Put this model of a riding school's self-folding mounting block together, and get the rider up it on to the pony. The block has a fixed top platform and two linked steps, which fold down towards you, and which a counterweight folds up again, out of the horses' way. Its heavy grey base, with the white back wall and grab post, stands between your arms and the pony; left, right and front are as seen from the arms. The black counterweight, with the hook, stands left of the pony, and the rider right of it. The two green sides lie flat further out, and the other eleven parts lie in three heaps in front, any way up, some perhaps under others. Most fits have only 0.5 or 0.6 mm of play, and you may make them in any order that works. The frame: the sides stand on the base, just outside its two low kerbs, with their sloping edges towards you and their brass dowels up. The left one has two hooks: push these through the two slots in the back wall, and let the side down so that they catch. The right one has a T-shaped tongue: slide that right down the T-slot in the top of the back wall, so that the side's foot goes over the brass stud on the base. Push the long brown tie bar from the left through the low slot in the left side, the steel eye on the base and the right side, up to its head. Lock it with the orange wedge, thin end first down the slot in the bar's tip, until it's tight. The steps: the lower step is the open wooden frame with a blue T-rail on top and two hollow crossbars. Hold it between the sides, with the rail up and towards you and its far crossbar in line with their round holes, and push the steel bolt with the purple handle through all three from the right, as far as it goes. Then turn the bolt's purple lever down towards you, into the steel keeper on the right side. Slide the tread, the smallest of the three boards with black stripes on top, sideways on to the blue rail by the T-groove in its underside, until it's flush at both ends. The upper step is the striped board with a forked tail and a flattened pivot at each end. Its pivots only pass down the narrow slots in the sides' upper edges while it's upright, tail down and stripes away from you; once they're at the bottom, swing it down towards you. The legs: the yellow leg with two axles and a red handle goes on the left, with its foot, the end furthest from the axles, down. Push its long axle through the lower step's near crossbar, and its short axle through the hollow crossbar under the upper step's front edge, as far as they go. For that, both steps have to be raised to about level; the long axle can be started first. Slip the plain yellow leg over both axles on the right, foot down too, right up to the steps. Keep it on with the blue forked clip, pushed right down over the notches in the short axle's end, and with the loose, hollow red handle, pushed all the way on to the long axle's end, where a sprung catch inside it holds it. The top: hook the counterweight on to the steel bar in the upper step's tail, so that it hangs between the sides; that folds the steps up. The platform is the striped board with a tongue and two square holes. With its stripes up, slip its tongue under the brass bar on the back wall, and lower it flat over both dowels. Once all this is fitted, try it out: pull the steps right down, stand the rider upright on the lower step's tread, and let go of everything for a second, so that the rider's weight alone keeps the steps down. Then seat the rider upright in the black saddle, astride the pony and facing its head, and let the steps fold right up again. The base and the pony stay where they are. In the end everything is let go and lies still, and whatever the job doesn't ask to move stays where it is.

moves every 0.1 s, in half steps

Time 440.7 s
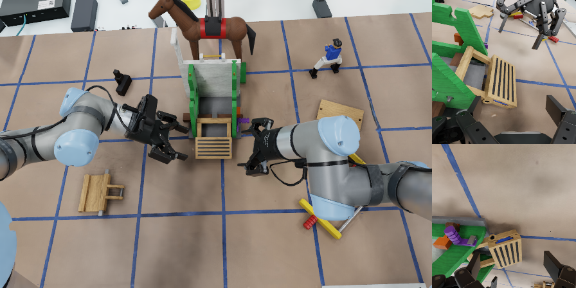C565 R512680327446581524483517403086 L477678331581558489501479402087

R618554420425566448500
R631542403425568441500
R639526389428568437500
R645508379435564433500
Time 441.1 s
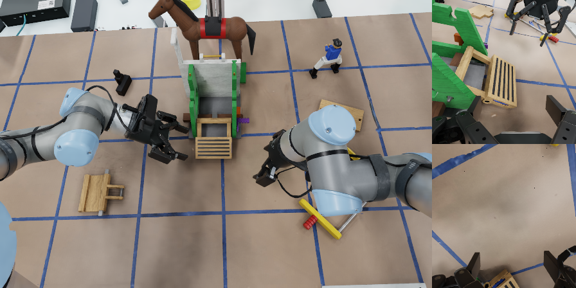C565 R527685317471595508458494410086 L477678331581558489501479402087

R645492374441560432500
R639476376448554433500
R629466383456548435500
R614460397465538442500
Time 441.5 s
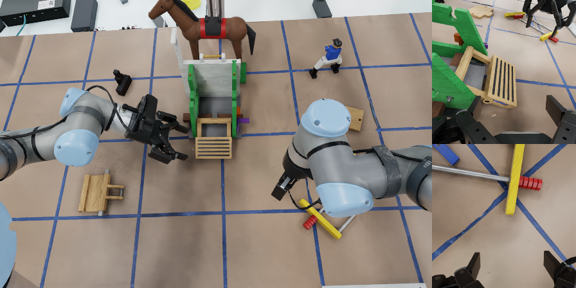C565 R544684302498599489435490424086 L477678331581558489501479402087

R594460415472530451500
R570468437482520464500
R546478460489514476500
R527486478495508487500
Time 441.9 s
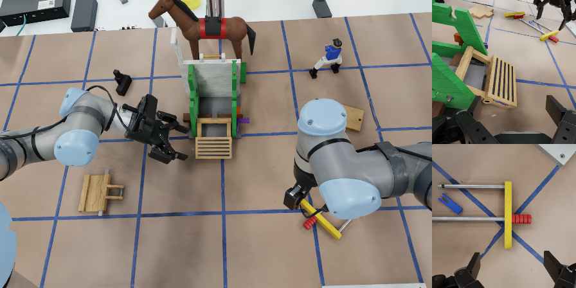C565 R553680294512597479427495432086 L477678331581558489501479402087

R514492488496504493500
R506496494
R503498498
hold
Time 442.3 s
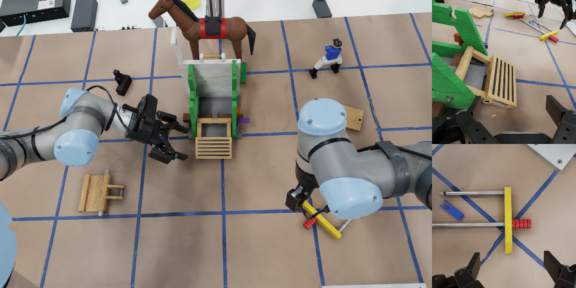C565 R554679293514596478426495433086 L477678331581558489501479402087

hold
hold
R501510497500500500460
R504520495500500500460
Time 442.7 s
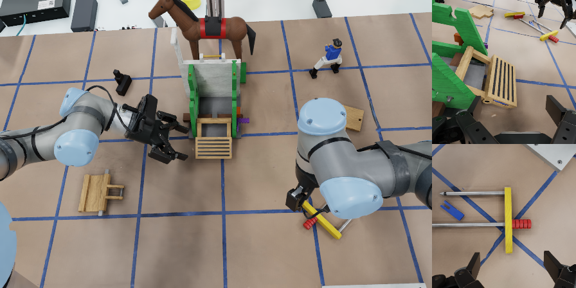C565 R554679293514596478426495433086 L477678331581558489501479402087

R504528495500500500460
R505534493
R505530493500500500460
R505530493500500500473
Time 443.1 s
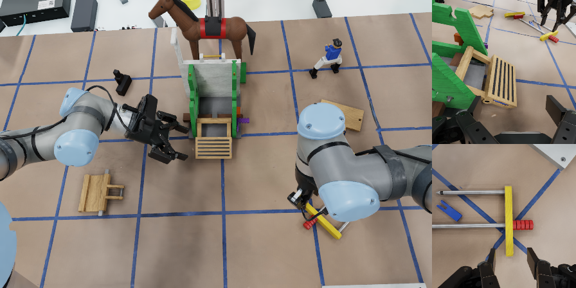C565 R555683292514596478426495433046 L477678331581558489501479402087

R505528493500500500482
R505526493500500500482
R505526493
R504524495
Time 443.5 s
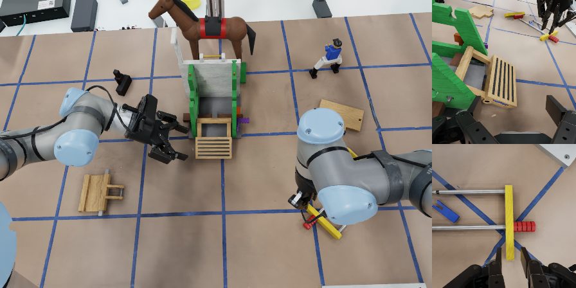C565 R555686291514597478426496433028 L477678331581558489501479402087

R504522495
R504520495
R504518495
R502516496
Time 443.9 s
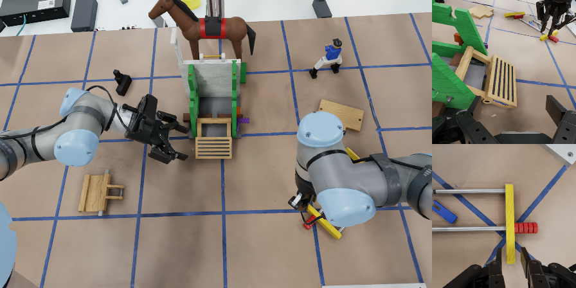C565 R556688291514597478426496433028 L477678331581558489501479402087

R502514496
R502514496
R502512496
R502512496
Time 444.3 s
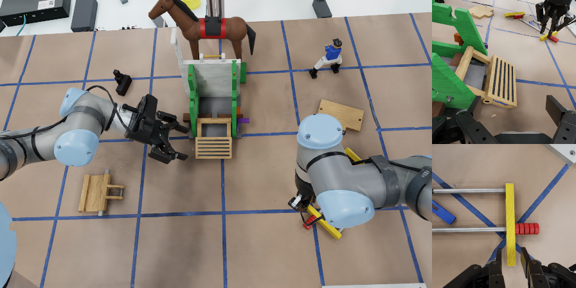C565 R556689291514597478426496433028 L477678331581558489501479402087

R502512496
R502510496
R502510496
R502510496
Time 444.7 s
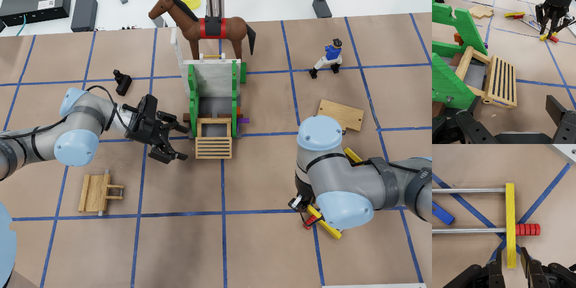C565 R556690291514597478426496433028 L477678331581558489501479402087

R502510496
R501510497
R501510497
R501510497
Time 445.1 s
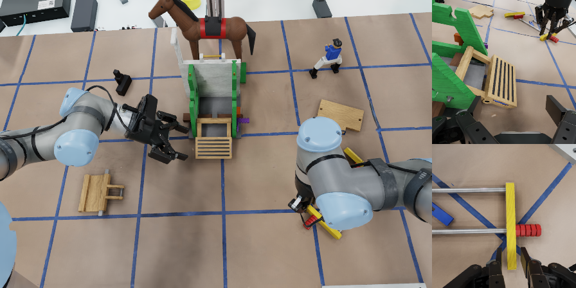C565 R556691290514597478426496433028 L477678331581558489501479402087

R501510497
R501508497
R501506497
R501504497
